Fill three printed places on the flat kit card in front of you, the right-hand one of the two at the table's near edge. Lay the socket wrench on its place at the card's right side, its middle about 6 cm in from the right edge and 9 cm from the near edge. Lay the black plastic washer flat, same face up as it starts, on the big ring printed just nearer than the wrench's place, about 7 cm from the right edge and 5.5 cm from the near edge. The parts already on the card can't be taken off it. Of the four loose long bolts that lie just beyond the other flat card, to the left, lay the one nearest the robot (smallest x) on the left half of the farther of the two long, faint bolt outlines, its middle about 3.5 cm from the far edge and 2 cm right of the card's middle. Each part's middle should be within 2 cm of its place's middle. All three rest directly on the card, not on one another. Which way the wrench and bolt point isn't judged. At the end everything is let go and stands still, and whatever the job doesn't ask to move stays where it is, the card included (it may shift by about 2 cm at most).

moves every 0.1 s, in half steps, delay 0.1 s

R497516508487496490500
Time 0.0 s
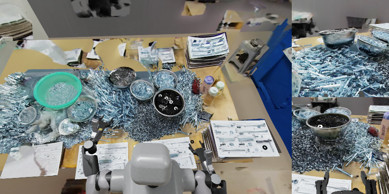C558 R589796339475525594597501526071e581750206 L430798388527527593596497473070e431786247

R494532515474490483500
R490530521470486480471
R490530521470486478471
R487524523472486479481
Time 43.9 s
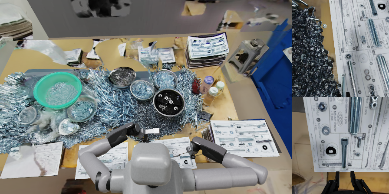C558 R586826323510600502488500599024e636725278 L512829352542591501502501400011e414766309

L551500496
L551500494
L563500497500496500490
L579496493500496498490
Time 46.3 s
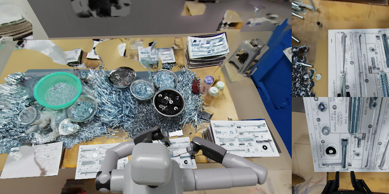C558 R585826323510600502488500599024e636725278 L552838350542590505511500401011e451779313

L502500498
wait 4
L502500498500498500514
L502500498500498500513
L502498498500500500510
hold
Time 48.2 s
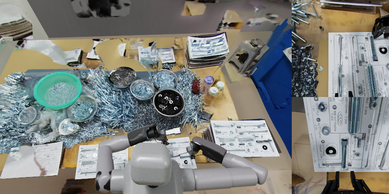C558 R585826323510600502488500599024e636725278 L544823347545589503511498401022e439769321

L460478513505498505500e464458518
L487496505
hold
hold
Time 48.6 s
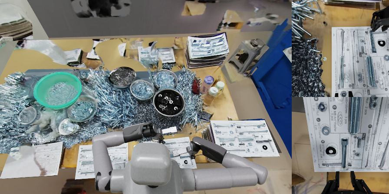C558 R585826323510600502488500599024e636725278 L538818349542590505512501401022e432760326

hold
hold
hold
hold
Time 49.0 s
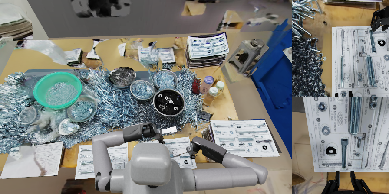C558 R585826323510600502488500599024e636725278 L537818349542590505512500401022e432760326

hold
hold
hold
hold
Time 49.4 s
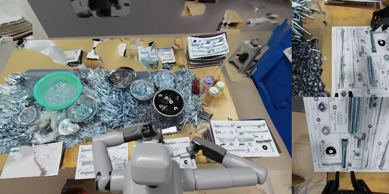C558 R585826323510600502488500599024e636725278 L537818349542590505512500401022e432760326

hold
hold
hold
hold
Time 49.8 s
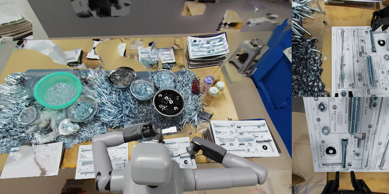C558 R585826323510600502488500599024e636725278 L537818349542590505512500401022e432760326

done
